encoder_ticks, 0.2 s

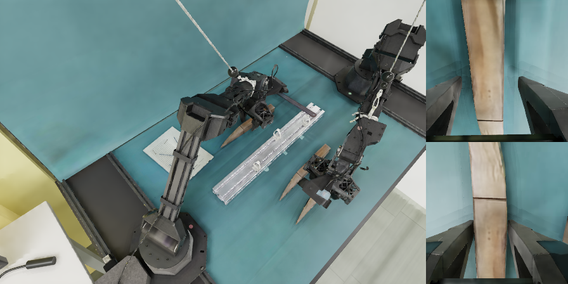R joints 19 40 -18 0 68 18, -166 19 20, 0 0 -100, 100 2 0, 26. L joints 18 35 -10 0 66 20, 158 3 21, 0 2 -100, -100 3 0, 46. Camera -211 496 792, 42 -37 -83, -66 -75 0
2259,2500,1847,2050,2819,2250,26,2258,2451,1934,2049,2794,2278,46

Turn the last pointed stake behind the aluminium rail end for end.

2259,2500,1847,2050,2819,2250,0,2259,2453,1935,2049,2795,2282,47
